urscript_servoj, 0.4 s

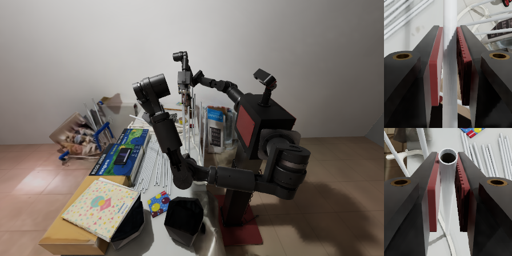R joints -63 21 128 -110 128 104 -14, 380 -232 470, 6 69 -73, 100 -9 0, 10. L joints -5 77 -77 -64 -76 110 -41, 490 50 444, -6 -61 -79, -50 -66 56, 10. Camera 358 736 892, -3 -83 -56, -100 4 0
servoj([-1.1003, 0.3683, 2.2310, -1.9142, 2.2419, 1.8094, -0.2522]) # right
rq_move(225) # right
servoj([-0.0886, 1.3465, -1.3456, -1.1112, -1.3348, 1.9223, -0.7166]) # left
rq_move(225) # left

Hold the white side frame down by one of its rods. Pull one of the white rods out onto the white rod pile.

servoj([-1.0841, 0.3396, 2.1954, -1.9125, 2.2432, 1.8085, -0.2594]) # right
rq_move(255) # right
servoj([0.0539, 1.3744, -1.2090, -1.1567, -1.1847, 1.7804, -0.1265]) # left
rq_move(255) # left
